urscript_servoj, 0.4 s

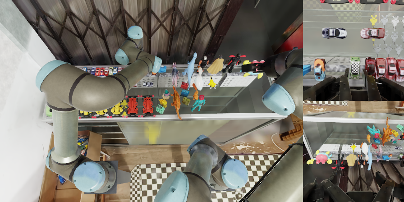R joints 45 -126 110 -96 -71 -41, 379 -368 436, 48 0 -88, -1 100 -1, 87. L joints 63 -56 89 -124 -90 -27, 652 114 52, 0 0 -100, -1 100 0, 33. Camera -13 55 1033, 40 -2 -92, -2 -100 1
servoj([0.7894, -2.2022, 1.9179, -1.6751, -1.2305, -0.7159]) # right
rq_move(1) # right
servoj([1.0918, -0.9751, 1.5545, -2.1604, -1.5772, -0.4788]) # left
rq_move(160) # left

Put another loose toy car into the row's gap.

servoj([1.0926, -1.0036, 1.6013, -2.1761, -1.5802, -0.7041]) # left
rq_move(162) # left
